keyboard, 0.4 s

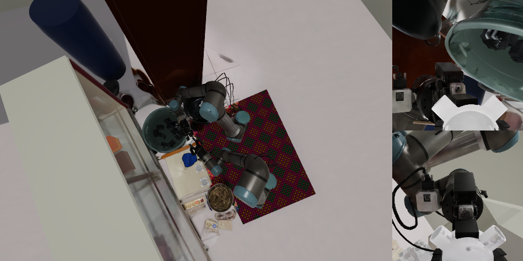R -54 1077 171, 39 -12 -91, -55 -82 -13, 51. L -45 1074 155, -61 30 73, -57 48 -67, 52. Camera 1459, -1 98 22, 100 1 0

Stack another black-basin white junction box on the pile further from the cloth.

R> z25 L> x40
